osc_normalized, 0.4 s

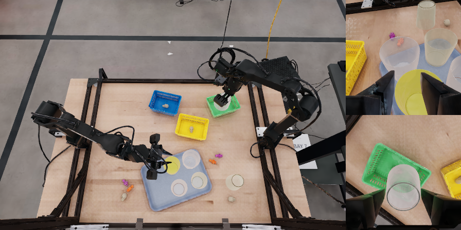R 194 -242 133, 3 7 -100, -74 67 3, 64. L -108 27 156, 2 -85 -53, -99 5 -11, 22. Camera -302 16 1030, 41 0 -91, 0 -100 1

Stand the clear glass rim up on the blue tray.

[-0.106, 0.088, 0.040, 0.169, -0.062, 0.078, 0.42, 0.063, -0.004, 0.036, -0.245, 0.036, 0.078, 0.43]
